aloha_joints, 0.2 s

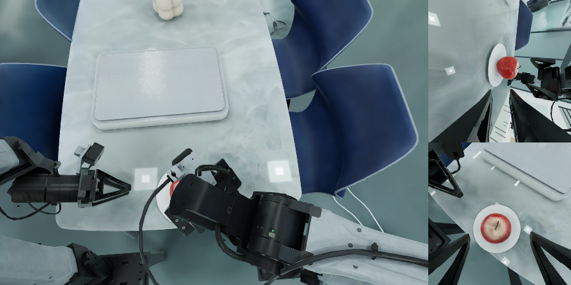R joints 66 63 40 -32 16 21, 157 12 126, 47 40 -79, 65 -76 1, 98. L joints 29 102 42 -74 53 50, 175 174 75, 2 -90 -43, 2 -43 90, 30. Camera 52 -7 611, 39 -6 -92, -7 -100 4
[0.509, 1.774, 0.729, -1.297, 0.926, 0.876, 0.31, 1.153, 1.103, 0.696, -0.553, 0.273, 0.359, 1.00]

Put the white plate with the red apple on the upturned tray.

[0.509, 1.774, 0.729, -1.298, 0.926, 0.876, 0.30, 1.165, 1.188, 0.611, -0.392, 0.275, 0.367, 0.99]
